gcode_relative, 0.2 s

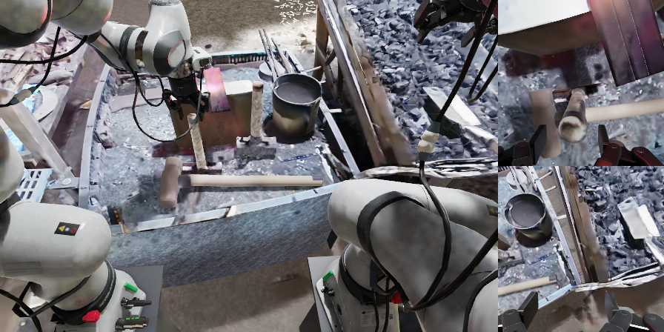R 319 -440 611, 40 -12 -91, -27 -96 0, 77. L 506 112 277, 3 -2 -100, -19 -98 1, 62. Camera -213 -30 904, 63 -4 -78, -6 -100 0

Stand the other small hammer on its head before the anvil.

T1 G91 G1 X0.0 Y0.0 Z0.0 A0.0 B0.0 C0.0 S77.3
T2 G91 G1 X0.4 Y0.0 Z-13.4 A0.0 B0.0 C0.0 S61.9
